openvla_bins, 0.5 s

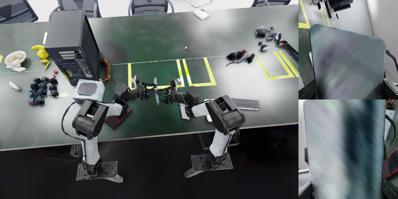R 49 -29 892, -98 -17 7, 1 31 95, 69. L 26 -62 902, 95 -29 10, 1 -29 -96, 69. Camera 946, -2 -50 -86

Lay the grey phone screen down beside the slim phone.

128 128 128 128 128 128 74 128 128 127 128 128 128 255
